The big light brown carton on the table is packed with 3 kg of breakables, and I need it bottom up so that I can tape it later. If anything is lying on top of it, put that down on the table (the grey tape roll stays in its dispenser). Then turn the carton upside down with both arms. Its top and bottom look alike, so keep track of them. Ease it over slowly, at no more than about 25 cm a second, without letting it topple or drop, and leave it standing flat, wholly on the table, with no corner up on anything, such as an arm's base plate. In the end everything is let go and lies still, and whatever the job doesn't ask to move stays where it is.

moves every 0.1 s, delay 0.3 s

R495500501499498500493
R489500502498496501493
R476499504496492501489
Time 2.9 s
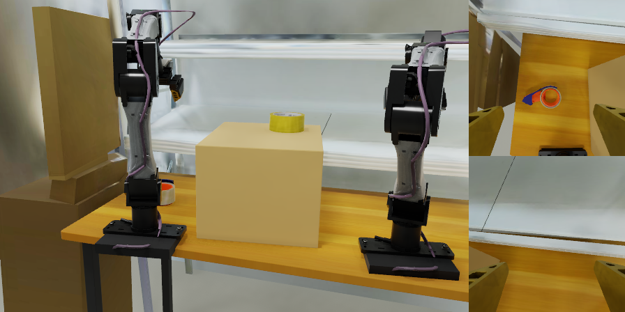C513 R623538548514557581598501482094 L447536577507587548599500485094

R466497506494488501493
R459492507493486501490
R458490506493486501493
R464492504493489501500
R465495503492489501492
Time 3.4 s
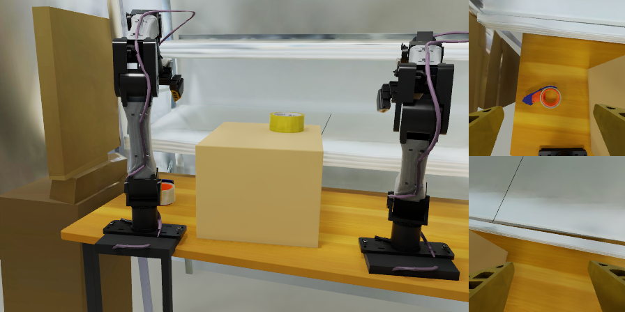C513 R613539550502563578600502495078 L447536577507587548599500485094

R463496504491489500492
R465495504492490500500
R464495504492490499492
R464495503492490498492
R464494504493490498500
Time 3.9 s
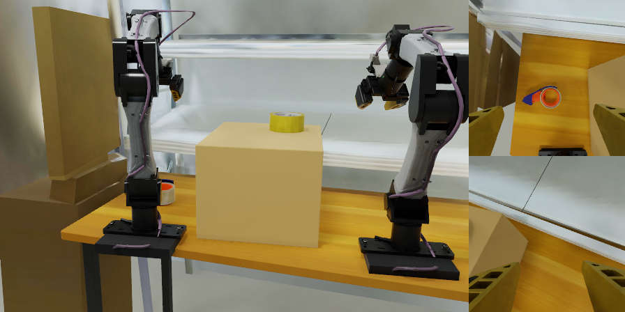C513 R597537553488570571599503514067 L447536577507587548599500485094

R463495505492490497492
R462496505492490497492
R461495505492490496495
R461496505492491496491
R461496504492491495492
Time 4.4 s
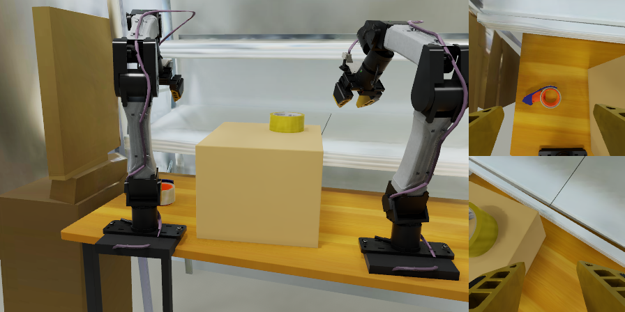C513 R581537556477577559595503532054 L447536577507587548599500485094

R464497504493492495500
R475498502494495495500
R481499500495497495500
R484498500496498496500
R483498501496498496500
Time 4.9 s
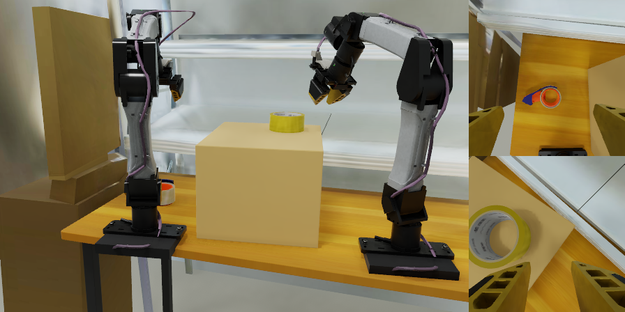C513 R563535559472583548588502547044 L447536577507587548599500485094

R485499501496498497500
R488500501497499497500
R491500500497499497500
R492499500498499497500
R492498501498499498500
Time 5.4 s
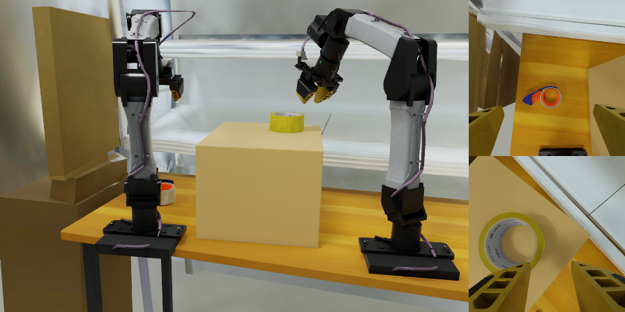C513 R555535560473587542586501552044 L447536577507587548599500485094

R492500500498499498500
R492500500498499498500
R494500500
R497500500
hold
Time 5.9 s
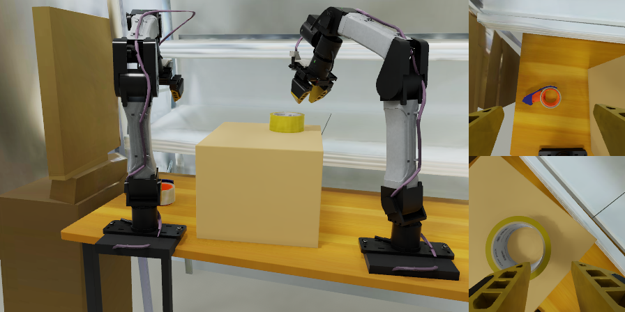C513 R551535560474588539584501554044 L447536577507587548599500485094

hold
hold
R499504502
R497508504
R495516507
R494524510
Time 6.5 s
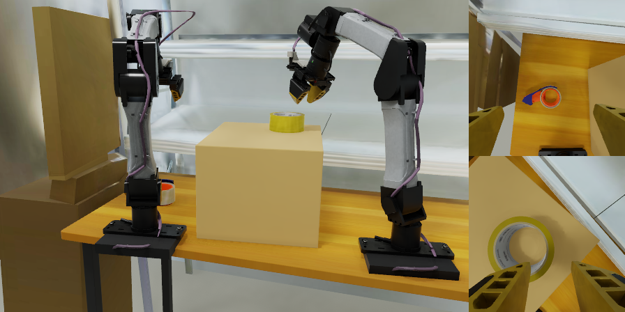C513 R551535560475589539584500554044 L447536577507587548599500485094

R494519509
R494513509
R494508510504500502500
R495508508503500501500
R496506506503500501500
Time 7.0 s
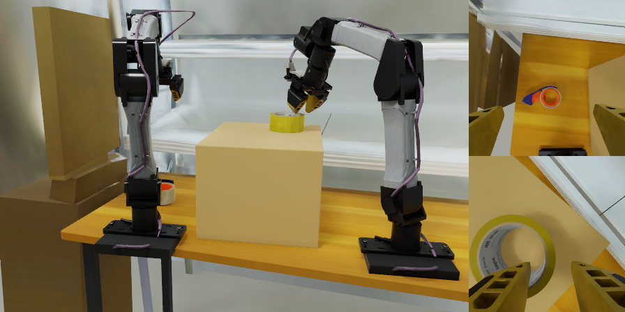C513 R550542562476590536584500554044 L447536577507587548599500485094

R496504506503500502500
R496507505
R496507504
R497503504
R497502503
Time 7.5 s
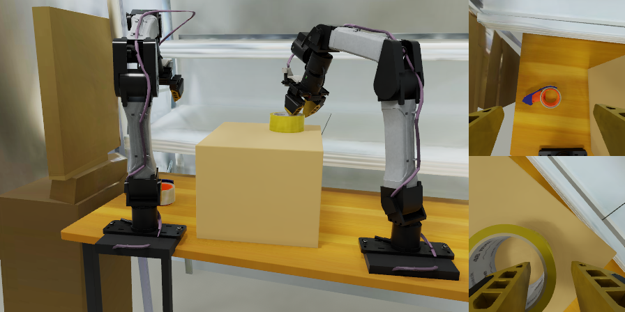C513 R549547565476590537584500554044 L447536577507587548599500485094

R497503503
R498503502502500501495
R498501501502500501495
R498498501502500501490
R499498500502500501490
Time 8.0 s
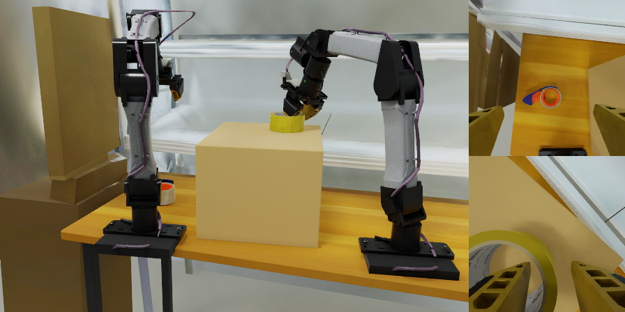C513 R548549566476590537584500554043 L447536577507587548599500485094

R499498500501500501490
R500498500501500501490
R500498500501500501490
R500499499501500501490
R500499499501500500490
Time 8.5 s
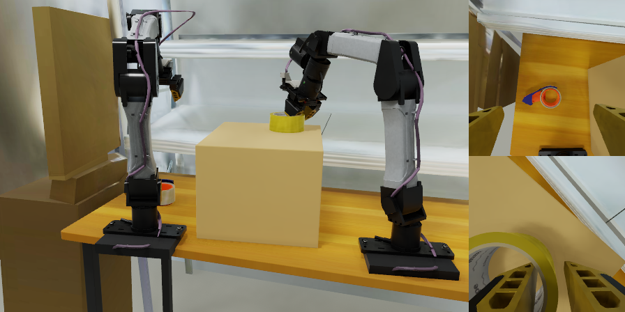C513 R548549566476590537584500554027 L447536577507587548599500485094

R501499499501501500491
R501499500501501500492
R501499499501501500495
R501499499501500500495
R501499499501500500505
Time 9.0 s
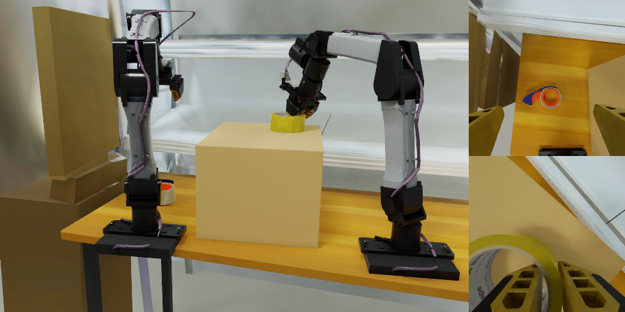C513 R547549566476589538584500554016 L447536577507587548599500485094

hold
hold
hold
hold
hold
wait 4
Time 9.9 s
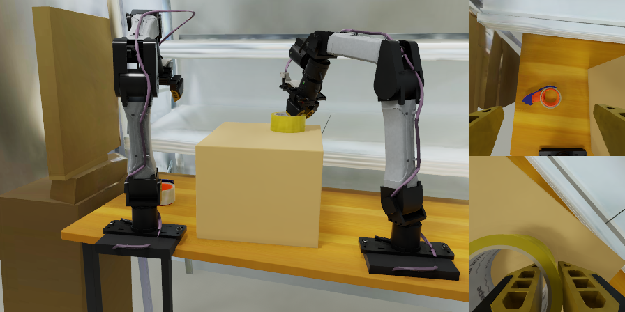C513 R547549566476589538584500554016 L447536577507587548599500485094

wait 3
R500495499
R501491499
R507484497500501500500
R514477495500502501500
R525476493501504501500
R535478490501506502500
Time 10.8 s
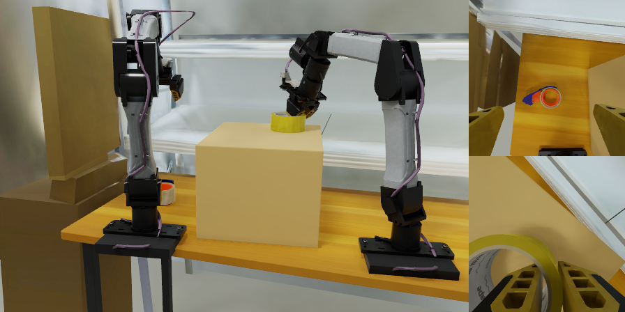C513 R548549566476589538584499554016 L447536577507587548599500485094

R535480490501506502500
R537487487501506502500
R537495486500506501500
R541501485499507500500
R529499491499504501500
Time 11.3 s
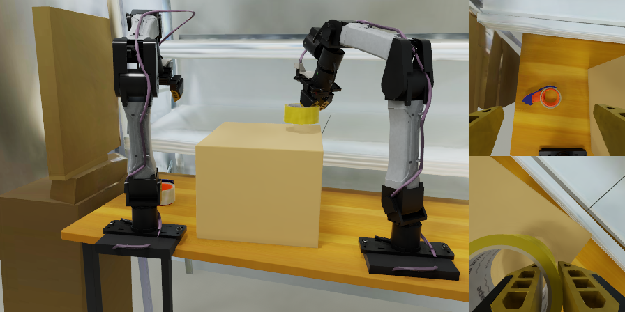C513 R560541562479589541589499546016 L447536577507587548599500485094

R527497491500505502500
R529498491500506502500
R537501488500508502500
R527499492501505502500
R524504491501504502500
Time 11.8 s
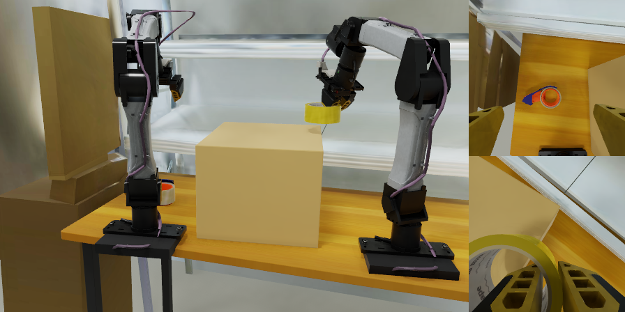C513 R573542557485589542593498537016 L447536577507587548599500485094

R524511492500505502500
R525516493500505503500
R524520497502506502500
R519524500504504503500
R516528502504503503500
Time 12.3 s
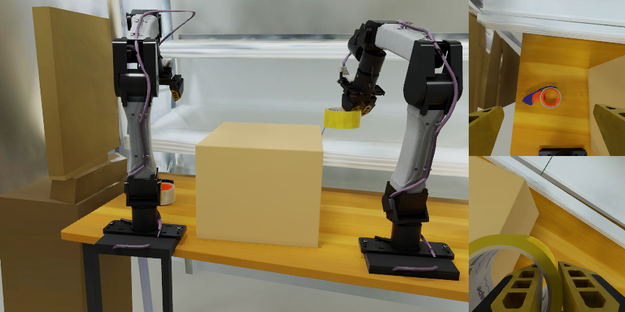C513 R587545551491590542597498526016 L447536577507587548599500485094

R516530504505503503500
R515530507506503503500
R514531507506503503500
R509518510507501502500
R509518510507501502500
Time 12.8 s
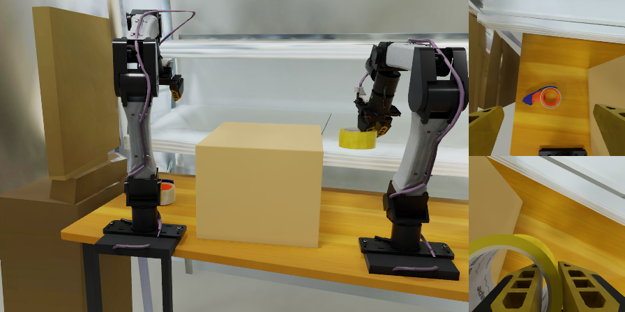C513 R597560546495592540599499516016 L447536577507587548599500485094

R510520510507501502500
R515529507506503502500
R511521507505502502500
R510520509506502502500
R512521510507502502500
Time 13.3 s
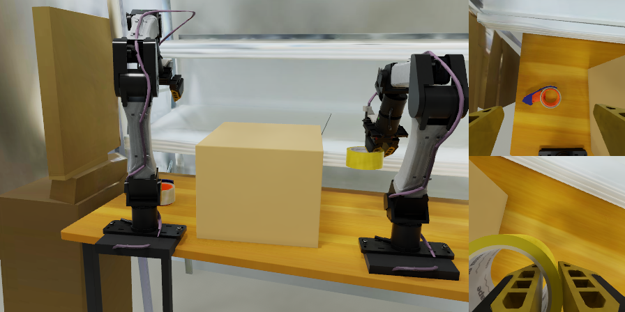C513 R602573544497591541600499509016 L447536577507587548599500485094

R515529507507503502500
R511521507506502502500
R511520509507501502500
R512520512508502501500
R514525510507503501500
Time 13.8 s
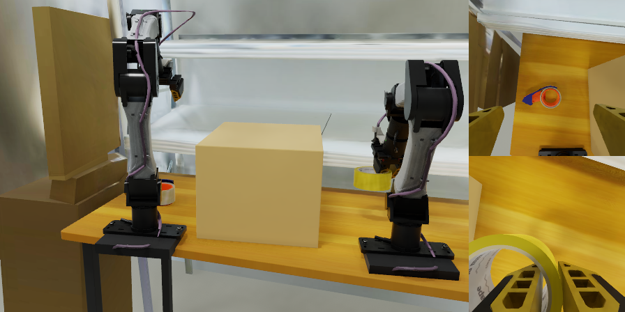C513 R609589540501592540600499501016 L447536577507587548599500485094

R510517509505501501500
R508514512506500501500
R507513513506500501500
R506516510505500502500
R505515508503499502500
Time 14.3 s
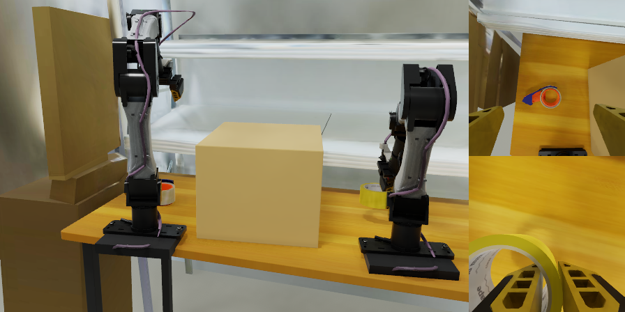C513 R613597539503591542600498496016 L447536577507587548599500485094

R503508510504499502500
R502506510504498502500
R500506509504498502500
R500508508503498502500
R499509507502498502500
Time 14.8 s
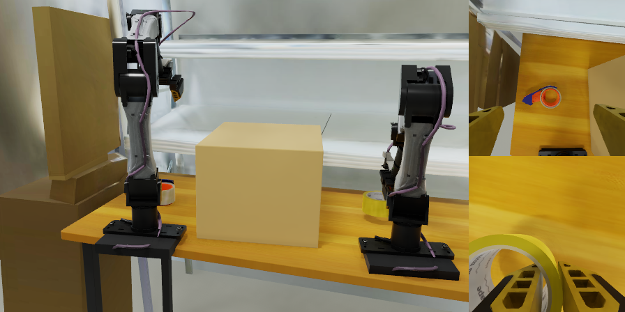C513 R615604540504590544600498494016 L447536577507587548599500485094

R499505508502499502500
R499504508503499502500
R499504507503499502500
R499504506502499503500
R499502506501499503500
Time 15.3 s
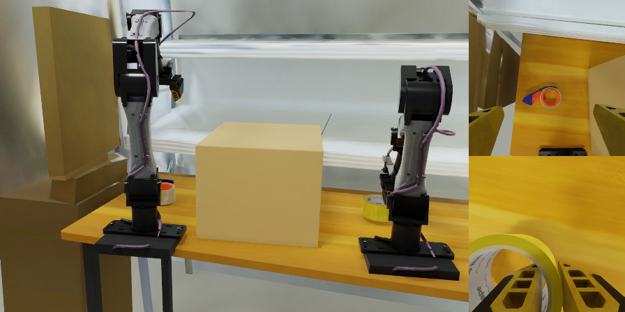C513 R616606540505590544600498494016 L447536577507587548599500485094

R499500507502499503500
R499499507502499503500
R499499507502499503500
R499499506502499503500
R499499506502499503500
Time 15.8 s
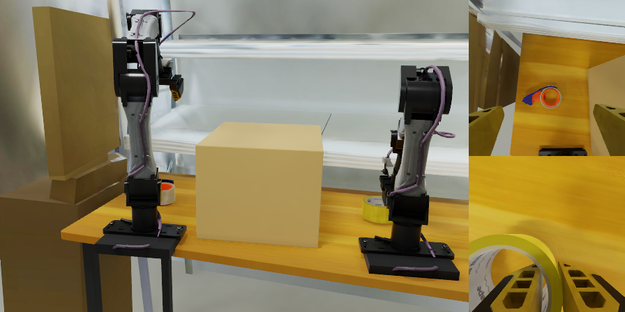C513 R616607540504590544600498494016 L447536577507587548599500485094

R499499506502499503500
R499499506502498502500
R499499506502498502500
R499499506
R499499505
R499500505
R499500505
R499500505
R499499504
R499499504
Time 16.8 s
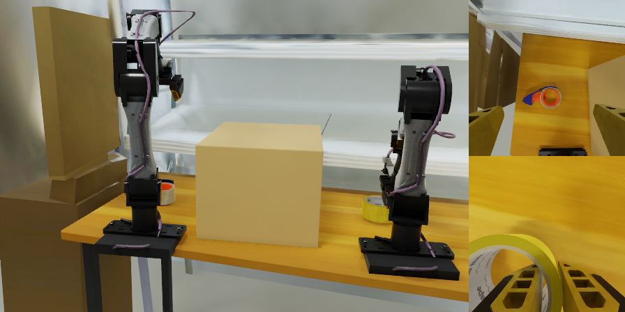C513 R616607541504589545600498495016 L447536577507587548599500485094

R499499504
R500499504
R500499503
R500498503
R500498503
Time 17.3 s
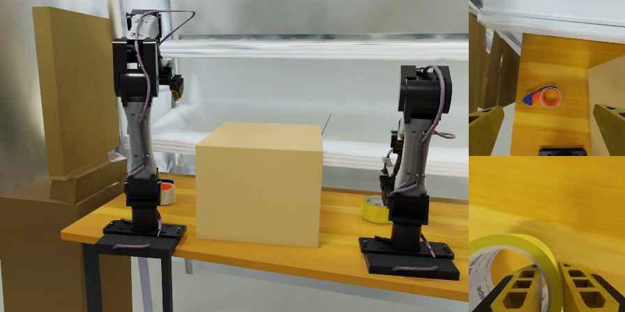C513 R615608541503589545600499495016 L447536577507587548599500485094

R500498503
R500498503
R500498503
R500500503501500501490 L502502500501500499493
R500502503 L504504501502501498493
R500502503501500501529 L508509501505502495488
R500501502500500500529 L513512502508503492492
R500501501500500500520 L519514503511505488488
R501501499 L522514507514505486492
R500496499 L524514510516506485488
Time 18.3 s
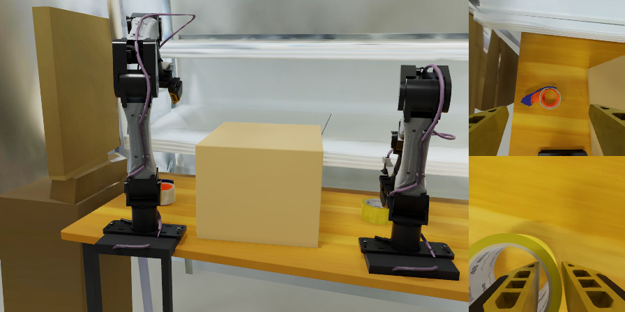C513 R615608542502588547600500496043 L448540577510587549599498483080

R499491498 L524513512517507484492
R498478499 L525511513518508484488
R497464500 L525509513519508484492
R493457502502499501494 L525509513519509484488
R487458501503498503494 L525508513519510485492
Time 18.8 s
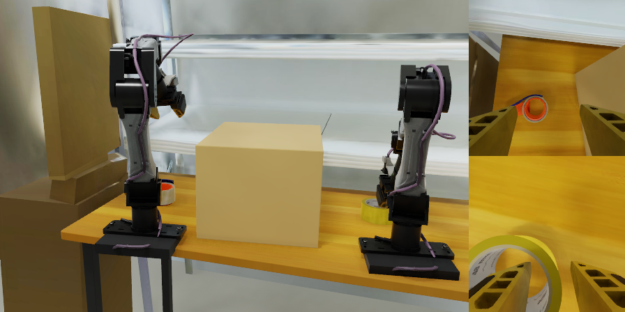C513 R615607542502589546600501496043 L455549576525579556596486477064

R477473500506496507491 L525507513519511485488
R470483502509494510494 L525506513519512485492
R466490507513492512491 L525505511518512486488
R463496511516490513494 L525504510519513486492
R462497515518489514491 L526504509519514487489
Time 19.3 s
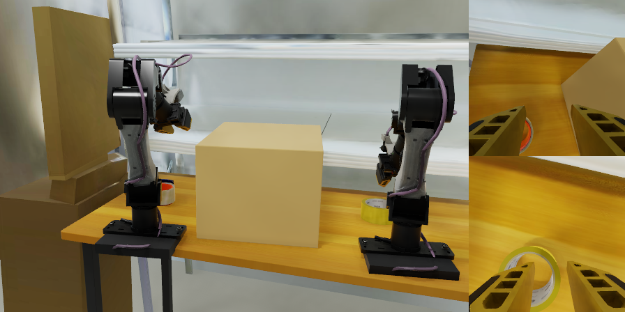C513 R613591546499583555600501499034 L463560577543564564590475465045

R462494519520488514494 L526504508519515487493
R463488523522487513492 L526503508519516488488
R463485524524485513494 L526504508518517488492
R463485524523484513491 L527504506518517489489
R463486523523483513494 L526503505518518489493
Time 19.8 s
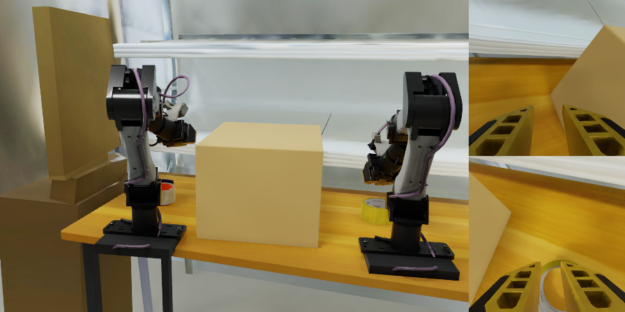C513 R598591550477568569597516517019 L471570579561545565579468448025

R462485523522482513494 L526502504519518490490
R462482522523482512500 L525502504519519490494
R473481516519487509500 L519494501516514493500
R475480514518487508495 L517492500516514493493
R477480513517488507495 L515491499516513494493
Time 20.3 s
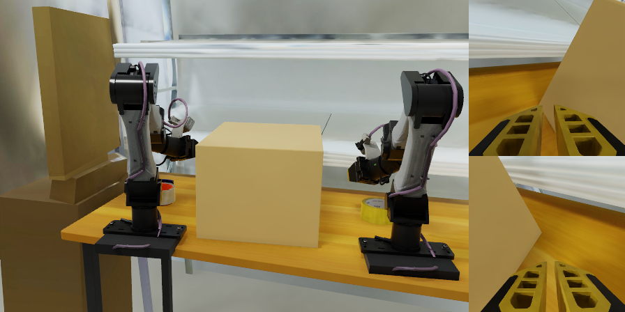C513 R587591558456549575590524538007 L479578581575532557566466433009

R476486511514487507500 L515500498512513494500
R482488507511491505500 L512500496509510496500
R485486506511492505500 L511496496509509496500
R486487506510493504500 L510495496509509497500
R486491505507493504500 L509500495506508497500
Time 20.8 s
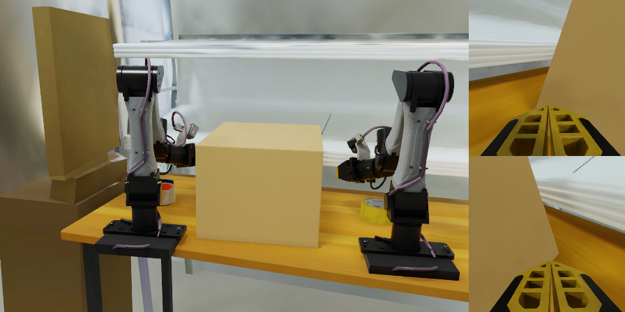C513 R578588563439531573579523556000 L484582583585520549553470421000

R486492505506493504500 L508501495505508497500
R488490506507494503500 L508500496505507497500
R488491507507494503500 L508500496505507498500
R488491507506494503500 L508500497505507498500
R491492506505496503500 L506498497505506498500
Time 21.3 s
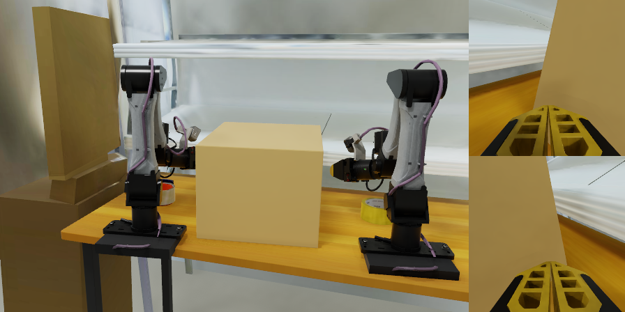C513 R574586565432523570574521564000 L486583582589514544546473416000

R493492504503497502500 L504497498504505498500
R496494503502499502500 L503495498504504499500
R496495503 L503494499503503499500
R497496502 L502496499502502499500
R497498502 L502496499502502499500
